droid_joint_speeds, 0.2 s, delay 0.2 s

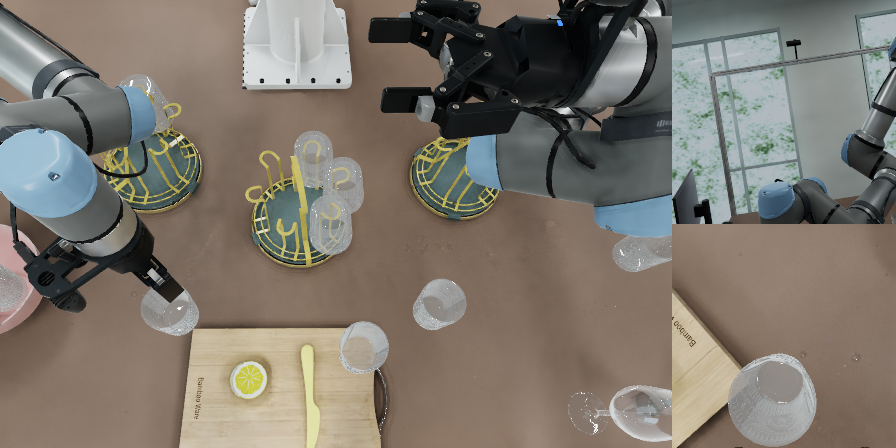R joints 51 -51 84 -87 122 96, 616 -240 146, 4 4 -100, -71 -71 -6, 79. L joints -59 -143 -68 -213 -126 -40, 566 53 542, -1 -100 0, -99 1 -15, 88. Camera 834 -16 815, -40 9 -91, 7 100 7

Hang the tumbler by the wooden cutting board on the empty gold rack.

[0.00, 0.00, 0.00, 0.00, 0.00, 0.00, 0.10, 0.00, 0.00, 0.00, 0.00, 0.00, 0.00, 0.00]
